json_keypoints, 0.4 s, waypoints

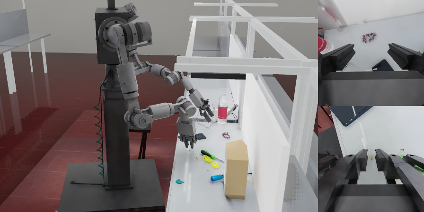R 455 -192 35, 22 37 -90, 86 -50 1, 18. L 629 -5 113, 55 -26 -79, -43 -90 0, 74. Base. Camera 50 -1973 936, 12 93 -34, 99 -13 0
{"right": {"points": [427.7, -237.1, 142.9, 438.1, -182.8, 34.7, 471.1, -202.0, 34.9]}, "left": {"points": [562.2, 27.0, 207.8, 608.2, -47.2, 113.0, 649.0, 37.7, 113.0]}, "base": [0.0, 0.0, 0.000]}

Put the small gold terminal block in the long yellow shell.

{"right": {"points": [428.1, -237.9, 137.8, 437.8, -183.4, 29.5, 472.4, -203.6, 29.8]}, "left": {"points": [562.2, 27.2, 207.8, 608.2, -47.1, 113.0, 649.0, 37.8, 113.0]}, "base": [-0.1, 0.0, 0.001]}
